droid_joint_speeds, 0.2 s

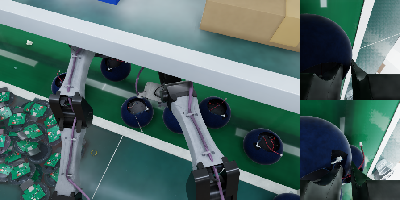R joints 34 132 126 -58 14 -65, 483 13 135, 49 5 -87, 87 9 49, 12. L joints 16 151 160 -65 3 -86, 606 358 146, 56 11 -82, 81 16 57, 13. Camera 60 -17 809, 48 19 -85, 37 -93 0

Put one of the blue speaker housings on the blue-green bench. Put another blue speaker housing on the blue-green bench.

[0.00, 0.00, -0.01, 0.00, 0.00, 0.00, 1.00, 0.00, 0.03, 0.11, -0.05, 0.00, 0.00, 1.00]
